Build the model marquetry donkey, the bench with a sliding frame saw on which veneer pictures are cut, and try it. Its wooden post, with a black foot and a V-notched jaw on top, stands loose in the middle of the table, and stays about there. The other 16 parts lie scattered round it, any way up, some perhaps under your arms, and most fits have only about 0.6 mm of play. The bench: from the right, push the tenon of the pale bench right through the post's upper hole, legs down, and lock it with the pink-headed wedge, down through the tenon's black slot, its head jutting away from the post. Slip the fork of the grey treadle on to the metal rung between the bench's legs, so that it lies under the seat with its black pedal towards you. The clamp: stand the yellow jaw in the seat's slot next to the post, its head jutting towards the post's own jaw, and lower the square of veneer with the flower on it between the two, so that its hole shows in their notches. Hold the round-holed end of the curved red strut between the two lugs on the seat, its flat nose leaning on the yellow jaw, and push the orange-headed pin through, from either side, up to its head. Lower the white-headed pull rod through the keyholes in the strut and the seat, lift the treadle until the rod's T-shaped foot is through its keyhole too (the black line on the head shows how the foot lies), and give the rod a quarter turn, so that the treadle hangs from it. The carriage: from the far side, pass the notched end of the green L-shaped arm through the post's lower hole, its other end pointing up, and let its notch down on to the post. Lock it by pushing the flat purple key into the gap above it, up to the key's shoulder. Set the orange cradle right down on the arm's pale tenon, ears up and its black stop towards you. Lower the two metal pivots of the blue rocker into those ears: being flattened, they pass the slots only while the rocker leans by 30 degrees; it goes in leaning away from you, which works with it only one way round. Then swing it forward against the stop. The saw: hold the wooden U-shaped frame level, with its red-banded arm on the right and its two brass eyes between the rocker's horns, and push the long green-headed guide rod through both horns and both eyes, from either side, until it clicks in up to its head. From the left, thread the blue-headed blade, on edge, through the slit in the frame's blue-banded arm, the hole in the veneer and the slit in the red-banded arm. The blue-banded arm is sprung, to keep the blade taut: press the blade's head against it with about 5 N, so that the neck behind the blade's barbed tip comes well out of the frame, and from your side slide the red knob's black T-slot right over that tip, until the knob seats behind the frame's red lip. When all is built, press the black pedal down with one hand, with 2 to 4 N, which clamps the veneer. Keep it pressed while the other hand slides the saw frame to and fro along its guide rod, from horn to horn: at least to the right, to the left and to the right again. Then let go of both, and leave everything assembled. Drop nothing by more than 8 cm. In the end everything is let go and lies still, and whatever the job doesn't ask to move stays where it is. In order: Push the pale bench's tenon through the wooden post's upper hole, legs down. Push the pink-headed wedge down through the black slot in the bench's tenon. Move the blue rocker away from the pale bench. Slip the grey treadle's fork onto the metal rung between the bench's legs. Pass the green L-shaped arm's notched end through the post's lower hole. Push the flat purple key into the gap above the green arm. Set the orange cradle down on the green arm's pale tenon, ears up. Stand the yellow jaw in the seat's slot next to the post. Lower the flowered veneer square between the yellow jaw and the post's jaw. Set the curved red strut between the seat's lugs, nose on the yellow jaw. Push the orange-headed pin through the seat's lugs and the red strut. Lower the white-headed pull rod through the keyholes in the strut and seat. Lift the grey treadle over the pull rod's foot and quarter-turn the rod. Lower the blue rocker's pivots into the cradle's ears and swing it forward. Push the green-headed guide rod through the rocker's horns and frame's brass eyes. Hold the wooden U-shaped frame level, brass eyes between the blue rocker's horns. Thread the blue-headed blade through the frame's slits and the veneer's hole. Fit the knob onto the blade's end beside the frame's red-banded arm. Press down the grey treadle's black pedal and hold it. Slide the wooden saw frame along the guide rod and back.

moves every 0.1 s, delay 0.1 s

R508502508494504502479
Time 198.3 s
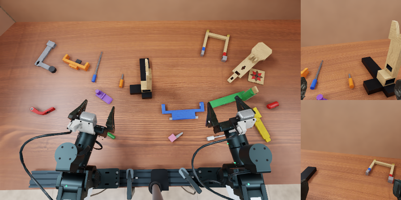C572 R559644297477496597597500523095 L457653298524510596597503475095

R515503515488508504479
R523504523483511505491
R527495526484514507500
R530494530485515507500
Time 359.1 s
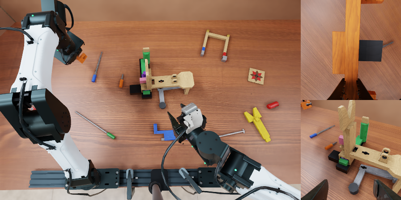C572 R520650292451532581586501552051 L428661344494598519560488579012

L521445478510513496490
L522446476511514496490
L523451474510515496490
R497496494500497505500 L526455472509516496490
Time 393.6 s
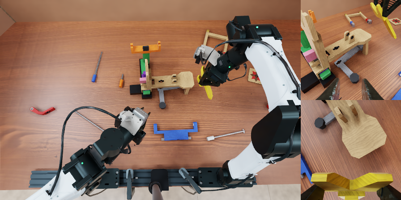C572 R545657324456590498542522588059 L496654292556538573578504438025

R461455502514489517490
R458453499514488518490
R456451499515486520490
R462455499514488518490
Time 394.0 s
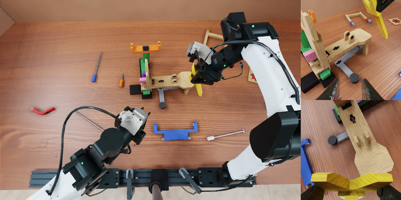C572 R535650323446584498529521593059 L496654292556538573578504438025

R460454499514487519490
R457452499515486521490
R463457499513488518490
R460464501513487519490
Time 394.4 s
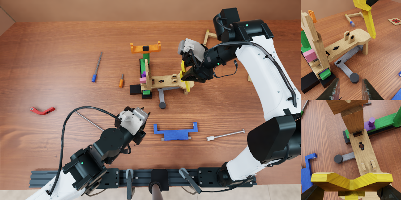C572 R525644323435576498516516597059 L496654292556538573578504438025

R456469504513485521490
R453480507512485521490
R457491508509486519490
R464498507505488516490
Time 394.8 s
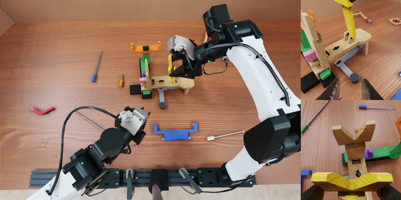C572 R513642327425567499502503600059 L496654292556538573578504438025

R474498501502491513490
R477497499502493511490
R480495496502494510490
R481498494500495508490
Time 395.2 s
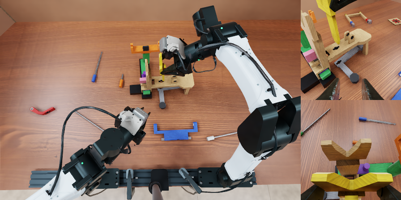C572 R507644329421561497496499600059 L496654292556538573578504438025

R483500494499496507490
R485499495499496507490
R487497494498497506490
R487497494497498506490
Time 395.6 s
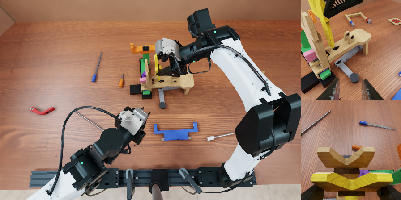C572 R505647329420560496494498600059 L496654292556538573578504438025

R487497493497498506490
R488498493497498505490
R490496493497498505490
R491495494497498505490
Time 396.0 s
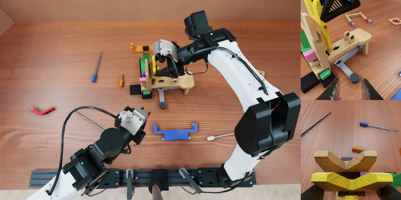C572 R503648329420559497494498600059 L496654292556538573578504438025

R492495493497498505490
R492495493498498505490
R493495493498498504490
R494495493498497504490
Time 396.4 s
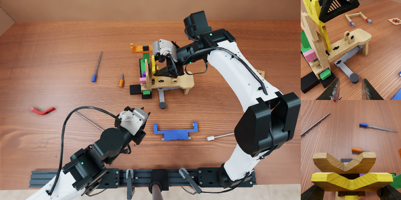C572 R502648329419558497494498600059 L496654292556538573578504438025

R494495493498498503490
R496495495498498503490
R499496498
R501496500
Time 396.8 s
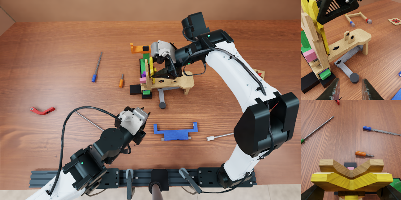C572 R501647327418556493492500600059 L496654292556538573578504438025

R501497502
R501498503
R501498503
R501498503
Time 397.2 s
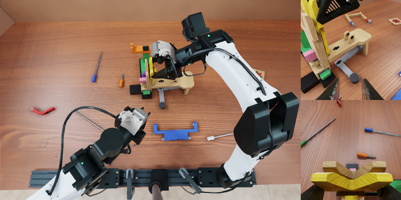C572 R500647327417556493492501600059 L496654292556538573578504438025

R500498502
R500498503
R500497503
R500498502
R500498501
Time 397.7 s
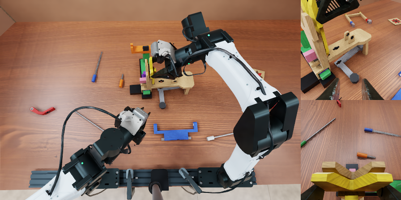C572 R500647327417556493492501600059 L496654292556538573578504438025

hold
hold
R500500501
R501500501501500499490
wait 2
R501502501
R501502501
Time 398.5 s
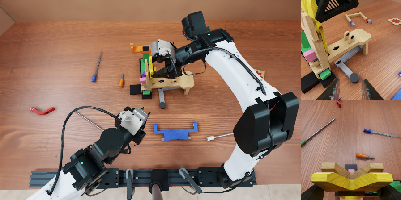C572 R500646327417556493491500600059 L496654292556538573578504438025

R501502501
hold
hold
hold
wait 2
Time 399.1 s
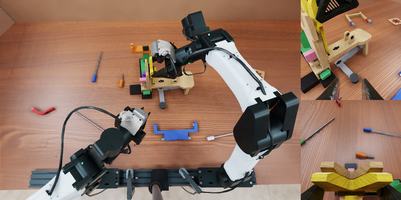C572 R500647328418556493492500600059 L496654292556538573578504438025

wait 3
R500501500
R500502500
R500503500
R500503500
R500504500
R500505499
R500505499
R500506499
R500507499
R500508498
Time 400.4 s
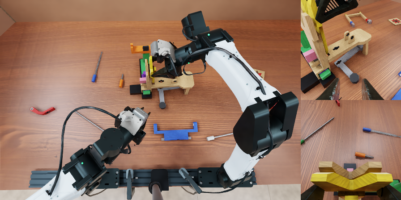C572 R500647328418556494492499600059 L496654292557538573578504438025

R500509498
R501509497
R501510497
R501511496
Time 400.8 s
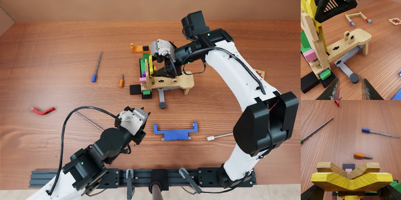C572 R500647328417556494492498600059 L496654292557538573578504438025

R501510496
R501510496
R501510496
R501510496
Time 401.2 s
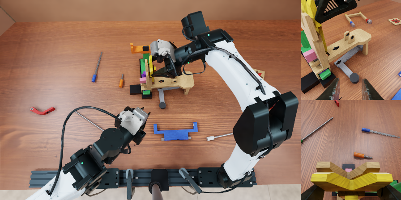C572 R500647328417556494492498600059 L496654292557538573578504438025

R501507497
R500506497
R500506497
R501506498
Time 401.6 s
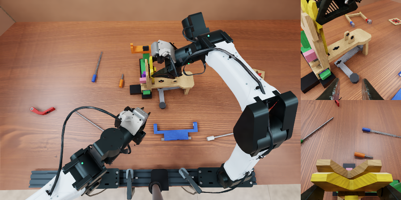C572 R501648328417555494492499600059 L496654292557538573578504438025

R501506498
R501506498
R501506498
R501506498
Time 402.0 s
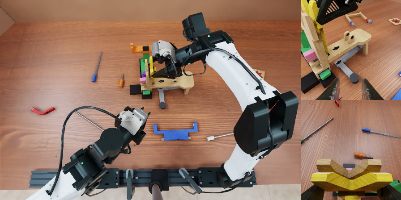C572 R501648328417555494492498600059 L496654292557538573578504438025

R501506498
R501506498
R501506499
R500501498
R500497497
R500497497
R500496498
R500497498
R500497497
R500498497
R500498498
R500499498
R500499498
R500500498
R500501498
R500501498
R500502498
R500502498
R500503498
R500504498
R500505498
R500506498
R500506498
R500506498
R500506498
R500507498
R500506498
R500506498
R499506498
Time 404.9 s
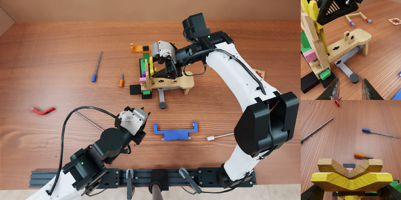C572 R501648328417555494492498600059 L496654292557538573578504438025

R499506498
R499506498
R499506498
R499506498
R499506498
R499506498
R499505498
R500497497500500499490
R501489495502500500490
R501489496
R501489497
R500487499503500501490
R501486500504500502490
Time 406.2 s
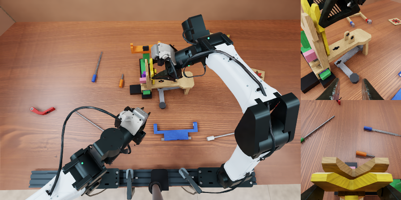C572 R501649327418556494491498600059 L496654292557538573578504438025

R501486501503500502490
R501487500503500501490
R500489501
R500491501502500501490
R500492502
R500493502
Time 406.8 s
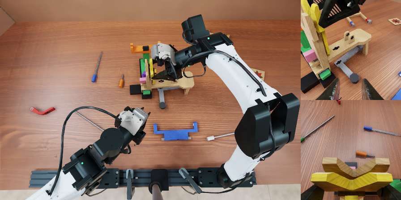C572 R501648327418557494491498600059 L496654292557538573578504438025

R500493502
R500493502
R500493502
R500493502
R500493502
R500493502
R500493501
R499493501
R499494501
R499494501
R499495501
R499496501
R499497501
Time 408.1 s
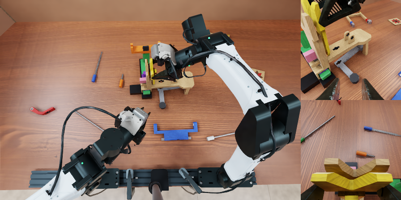C572 R501648326418557494491498600059 L496654292557538573578504438025

R499498501
R499498501
hold
hold
hold
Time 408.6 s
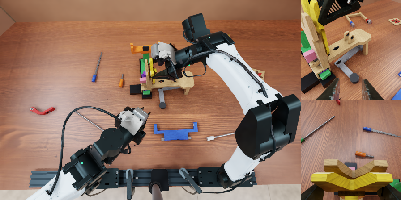C572 R501647327418557494491497600059 L496654292557538573578503438025

hold
R499501500
R499503500499500500490
R500505501
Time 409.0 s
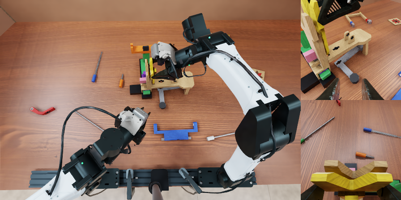C572 R501647327417556494491497600059 L496654292557538573578503438025

R500506501
R500507501498500500490
R500508501
R500509501
R500510501
R500511501497500499490
R500512501497500498490
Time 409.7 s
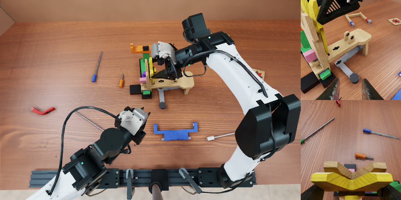C572 R500647327417556494491497600059 L496654292557538573578503438025

R500512501497500498490
R500512501497500498490
R500512500496500498490
R500512500496500498490
R500512501497500499490
R500510501
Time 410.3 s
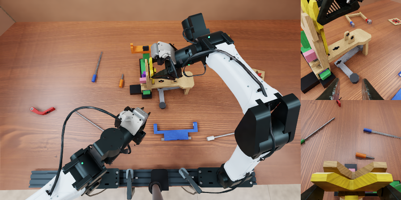C572 R500648327417556493491499600059 L496654292557538573578503438025

R500506500
R500505500
R500505500
R500504500
R500504500
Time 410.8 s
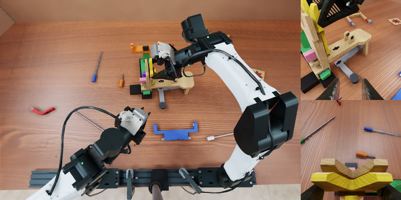C572 R500649327418556493491499600059 L496654292557538573578503438025

R500503499
R500502499
R500503499
R501502499
R501502499
R500502499
hold
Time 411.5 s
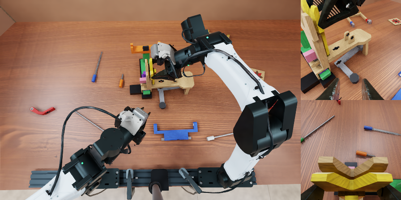C572 R500650327418556493491500600059 L496654292557538573578503438025

R500498499
R501498499
R500498499
R500499499
R500500499
R501502500
R500502500
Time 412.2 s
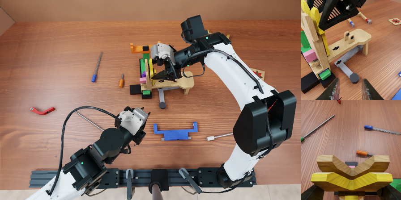C572 R500650327418556493491500600059 L496654292557538573578503438025

R500503500
R500503501
R500503501
R500504501
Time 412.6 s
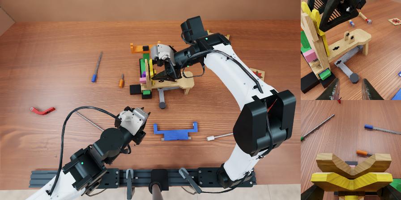C572 R501651327418556493491499600059 L496654292557538573578503438025

R500504501
R499503501
R499502501
R500502501
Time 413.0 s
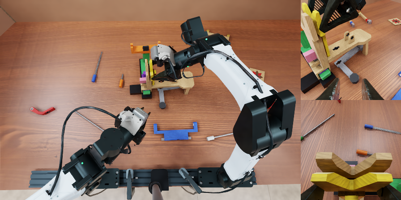C572 R501652327417556493491500600059 L496654292557538573578503438025

R500502501
R500502501
R500502501
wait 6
R499501501499500500523
R499502500499500500523
R500500500500500500515
R500494500
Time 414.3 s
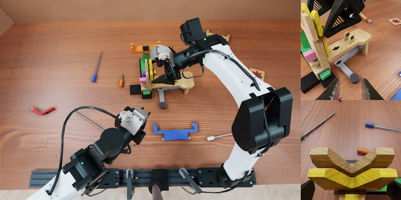C572 R500654328418556492491502600082 L496654292557538573578503438025

R500493500
R500494500
R500494500
R500494500
R507486500
R514478501
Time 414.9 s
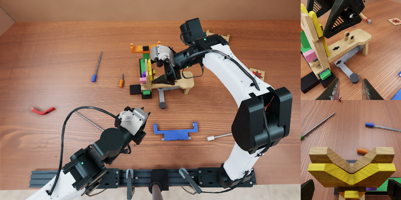C572 R501654327418556491491502600082 L496654292557538573578503438025

R527474506503502497500
R536472514506503495500
R529479513508502496500
R531492514508502492500
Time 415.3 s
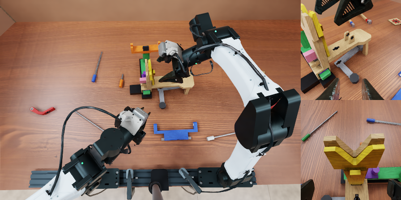C572 R510648329419559492494505600082 L496654292557538573578503438025

R536504512505503487500
R541509514505504484500
R545514515504504482500
R547519513502503480500
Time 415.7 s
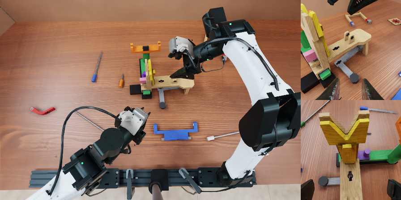C572 R520648330426568496498504600082 L496654292557538573578503438025

R547521513501503480500
R548525513500502480500
R549527511499502479500
R549526511499502480500
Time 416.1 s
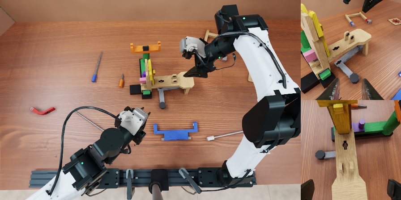C572 R533652333439579498502504600082 L496654292557538573578503438025

R550525510499502479500
R551524509498502479500
R551524508497502479500
R552524508497503479500
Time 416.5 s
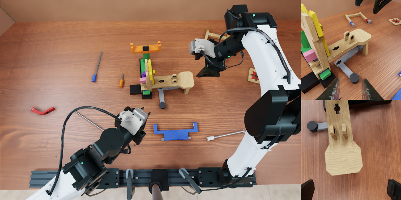C572 R546658335453588499506504600082 L496654292557538573578503438025

R552524508497503479500
R552523507497503479500
R553522506496503479500
R554522506496503479500
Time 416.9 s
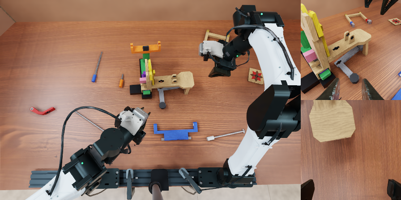C572 R560663337469595499511504599082 L496654292557538573578503438025

R554522506496503479500
R554521505496503479500
R555520505496503478500
R555519505496503478500
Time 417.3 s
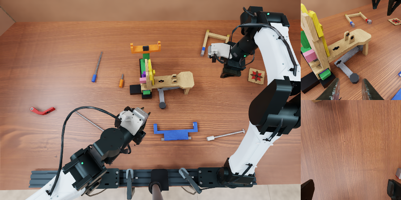C572 R573668338486599497515506599082 L496654292557538573578503438025

R556519506496503478500
R557518506496503478500
R557518505495503478500
R557518505495503478500
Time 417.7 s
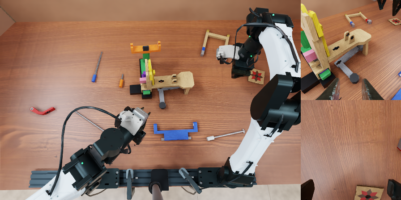C572 R587673340503600495520505598082 L496654292557538573578503438025

R557518505496503478500
R557517504496503478500
R556516502495503478500
R553514502494503479500
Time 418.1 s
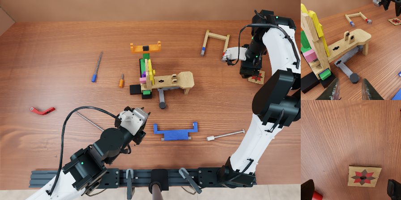C572 R601678342520598493525502597082 L496654292557538573578503438025

R547513501494502481500
R541510500495502483500
R531507499496501487500
R527505499496501488500
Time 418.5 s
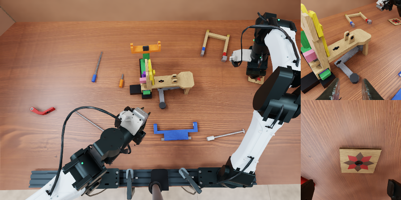C572 R611681343532594489527502596082 L496654292557538573578503438025

R526506500497501489500
R525507499496501489500
R524507498496501490500
R522507498496501491500
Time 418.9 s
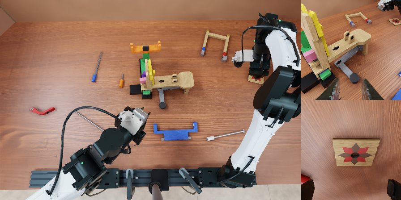C572 R615682343537592489528501596082 L496654292557538573578503438025

R522506498496501491500
R521506498496502491500
R521506498496502492500
R518505499497501493500
